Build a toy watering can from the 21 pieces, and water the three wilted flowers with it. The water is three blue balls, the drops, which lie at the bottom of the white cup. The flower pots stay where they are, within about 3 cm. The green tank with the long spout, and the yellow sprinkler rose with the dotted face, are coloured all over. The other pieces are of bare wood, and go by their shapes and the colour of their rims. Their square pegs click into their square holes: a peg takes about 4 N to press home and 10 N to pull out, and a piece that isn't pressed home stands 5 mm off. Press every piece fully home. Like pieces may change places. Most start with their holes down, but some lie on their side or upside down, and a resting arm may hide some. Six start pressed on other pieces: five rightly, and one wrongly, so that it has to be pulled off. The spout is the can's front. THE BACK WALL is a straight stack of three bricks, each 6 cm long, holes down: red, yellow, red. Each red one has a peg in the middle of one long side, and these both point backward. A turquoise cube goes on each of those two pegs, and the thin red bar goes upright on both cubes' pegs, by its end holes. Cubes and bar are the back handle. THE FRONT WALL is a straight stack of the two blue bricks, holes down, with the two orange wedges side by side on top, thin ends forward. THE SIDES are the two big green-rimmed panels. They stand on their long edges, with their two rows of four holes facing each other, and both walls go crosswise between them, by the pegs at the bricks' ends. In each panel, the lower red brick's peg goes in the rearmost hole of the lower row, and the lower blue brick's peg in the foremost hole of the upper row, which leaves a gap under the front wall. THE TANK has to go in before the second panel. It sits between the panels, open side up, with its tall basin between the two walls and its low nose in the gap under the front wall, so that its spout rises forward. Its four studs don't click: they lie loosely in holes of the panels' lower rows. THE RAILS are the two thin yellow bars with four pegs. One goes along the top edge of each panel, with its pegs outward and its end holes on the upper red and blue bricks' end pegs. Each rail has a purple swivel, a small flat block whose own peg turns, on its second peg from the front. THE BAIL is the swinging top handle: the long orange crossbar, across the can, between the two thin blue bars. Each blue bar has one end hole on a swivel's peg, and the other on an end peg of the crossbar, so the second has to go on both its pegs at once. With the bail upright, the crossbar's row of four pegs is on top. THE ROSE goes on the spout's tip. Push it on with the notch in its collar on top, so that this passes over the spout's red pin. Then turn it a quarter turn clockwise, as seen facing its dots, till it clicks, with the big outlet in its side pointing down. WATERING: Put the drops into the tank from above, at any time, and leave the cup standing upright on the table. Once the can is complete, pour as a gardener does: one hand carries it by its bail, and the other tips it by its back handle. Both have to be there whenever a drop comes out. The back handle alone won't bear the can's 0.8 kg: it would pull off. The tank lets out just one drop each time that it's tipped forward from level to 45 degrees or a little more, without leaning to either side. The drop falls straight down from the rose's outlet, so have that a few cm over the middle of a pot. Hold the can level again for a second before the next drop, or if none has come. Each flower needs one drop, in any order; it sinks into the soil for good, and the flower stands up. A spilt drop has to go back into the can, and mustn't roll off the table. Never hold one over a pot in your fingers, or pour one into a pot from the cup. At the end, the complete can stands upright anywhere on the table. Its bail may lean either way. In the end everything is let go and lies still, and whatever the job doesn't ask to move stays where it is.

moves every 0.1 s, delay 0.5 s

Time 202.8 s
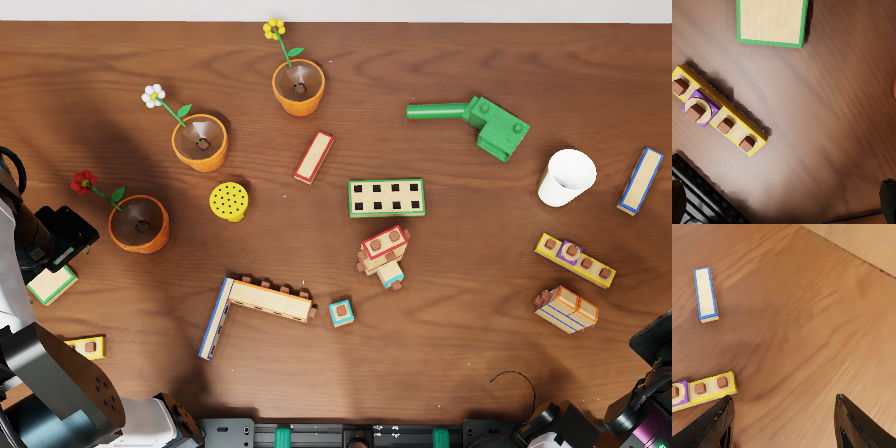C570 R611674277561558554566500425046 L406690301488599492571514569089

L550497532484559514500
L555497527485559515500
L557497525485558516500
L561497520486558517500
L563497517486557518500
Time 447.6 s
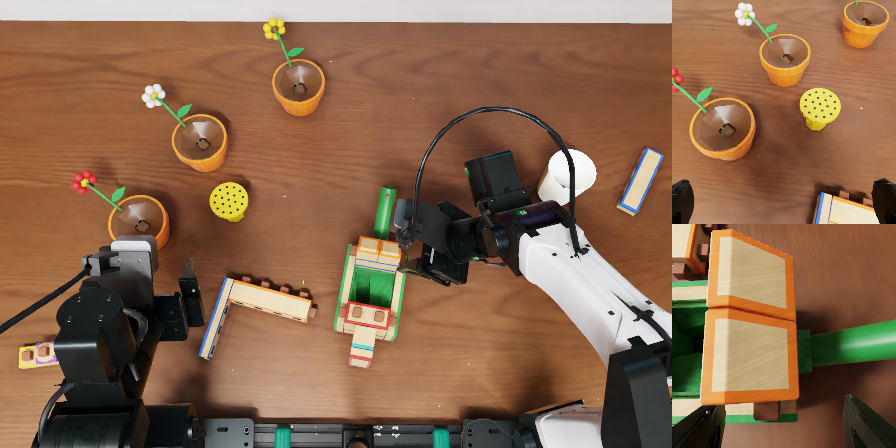C570 R524706311436576510521505598055 L445672296499556583600502500082

R501487504506499503500
R501487504506500502500
R501488504506500502500
R501488504506500502500
R501488504506500502500
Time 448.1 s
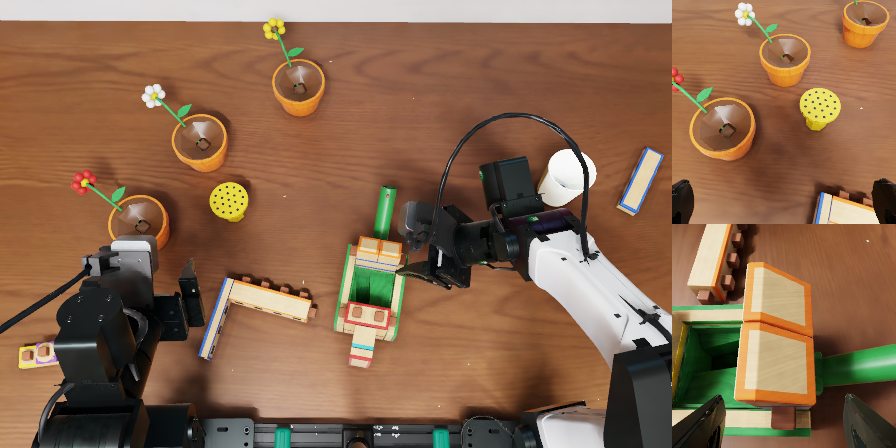C570 R522703309427568508517507598055 L445672296499556583600502500082

R501488503506500502500
R501488503506500502500
R501489503505500502500
R501489504505500502500
R501489504505500502500
R501489504505500502500
R501489504505500502500
R501489504505500502500
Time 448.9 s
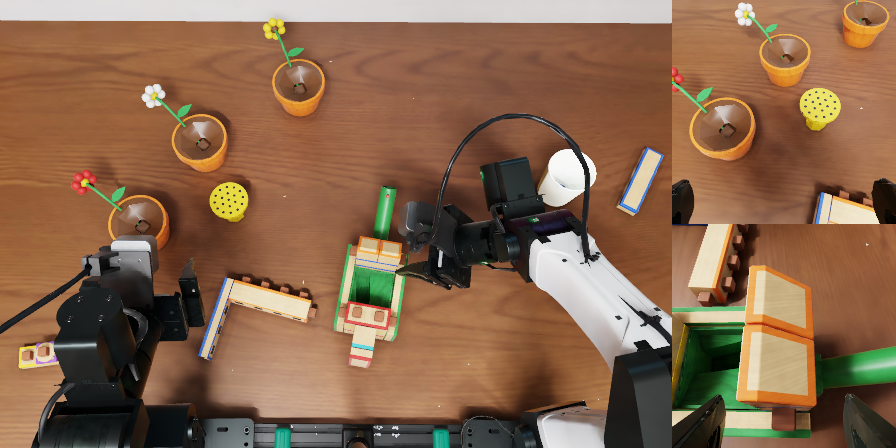C570 R522703309427567509517506598055 L445672296499556583600502500082

R501490504505500501500
R501493502503500501500
R500496502
R500498502
R500498501
R500498501
R500498501
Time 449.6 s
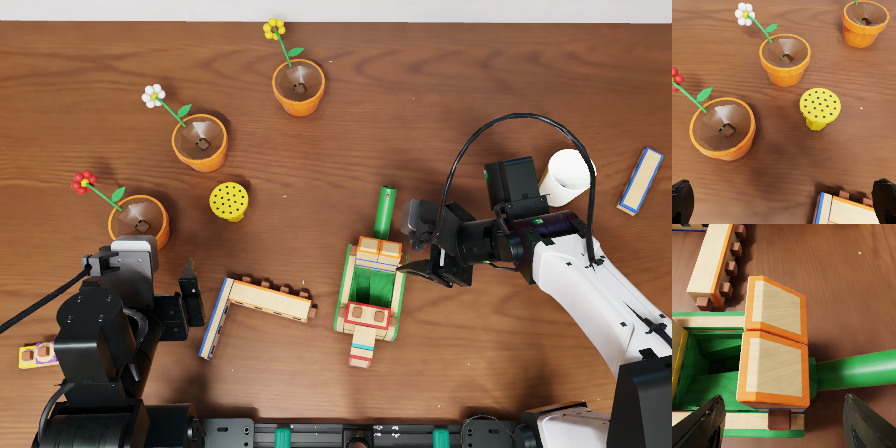C570 R522701310426566511517503598055 L445672296499556583600502500082

R500498501
R501495502
R502493503
R507491506501501497520
R511488511501503494520
R521490520503506489509
R532495526503509484500
R547506528501511477500
R557514529499512473500
R567523526496512469500
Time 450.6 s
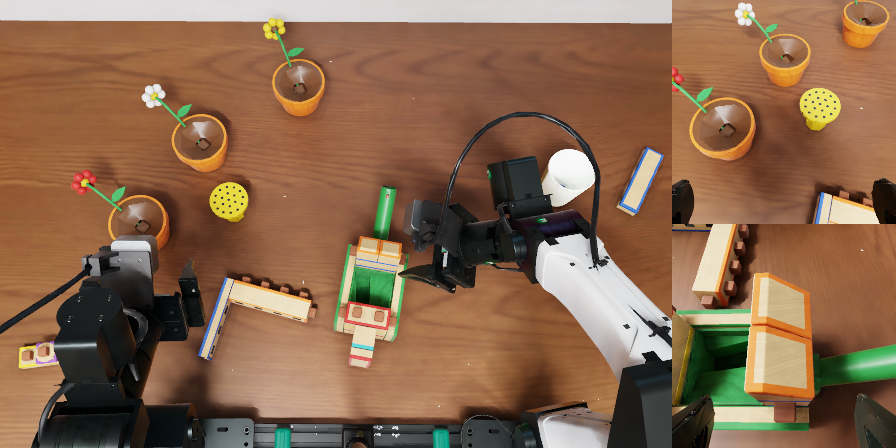C570 R523700309426567510518505598070 L445672296499556583600502500082

R574528522494512467500
R578526516492510465500
R581523510490509465500
R582518504489507465500
R584515499487506466500
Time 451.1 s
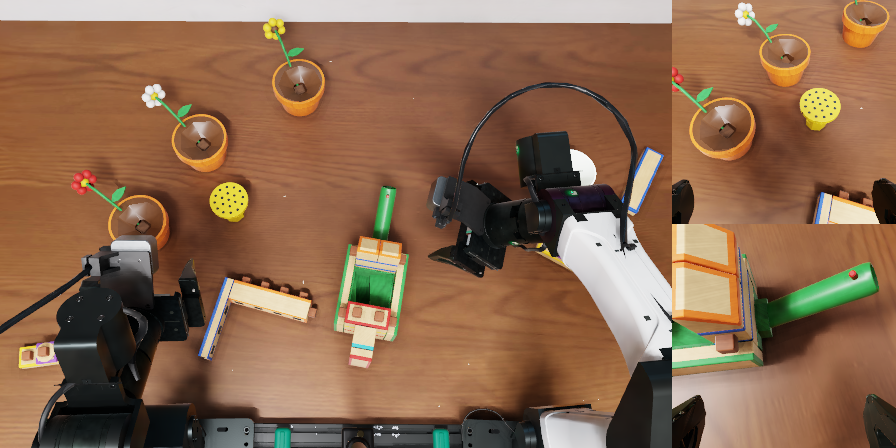C570 R538699317443581517531502595075 L445672296499556583600502500082

R579511494486504468500
R575509492486503470500
R562509491488501475500
R552508491489500479500
R537508493491499485500
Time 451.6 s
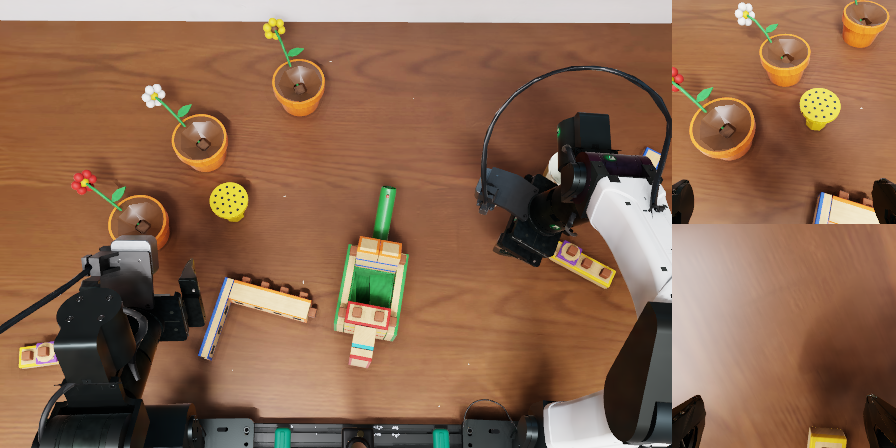C570 R568708320480597510545500589075 L445672296499556583600502500082

R527507496493499489500
R517505498495499492500
R512504500496499494500
R510503501497499495500
R508503501497499496500
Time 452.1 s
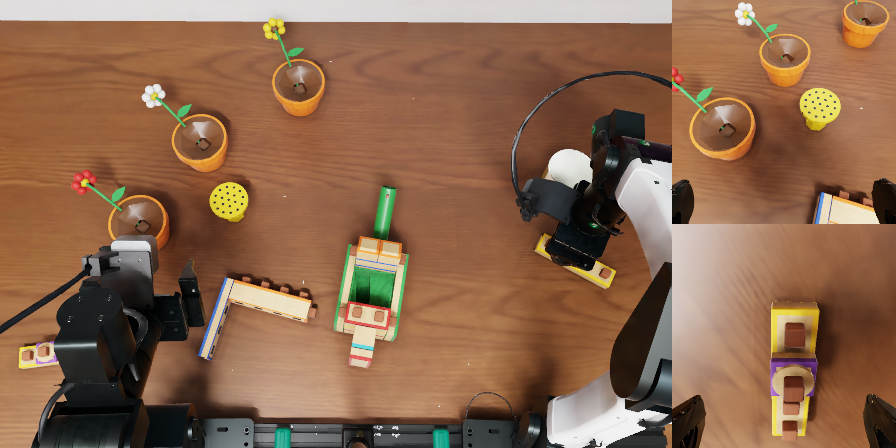C570 R593711315509599495550500587075 L445672296499556583600502500082

R508503501497499496500
R508503501497499496500
R507503501497499497500
R507503501497499497500
R507503502498500497500
